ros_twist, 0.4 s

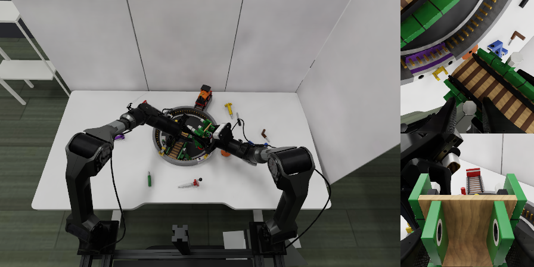R 364 -60 144, 52 83 -21, 83 -55 -12, 60. L 350 -18 131, -8 -80 -59, 60 -51 61, 23. Camera -106 -36 939, 51 -2 -86, 1 -100 3

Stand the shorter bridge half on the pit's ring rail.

right_twist: {linear: {x: 0.000, y: 0.000, z: 0.000}, angular: {x: 0.00, y: 0.00, z: 0.00}}
right_gripper: {position: 0.019}
left_twist: {linear: {x: 0.000, y: 0.000, z: 0.001}, angular: {x: 0.00, y: 0.00, z: 0.00}}
left_gripper: {position: 0.023}
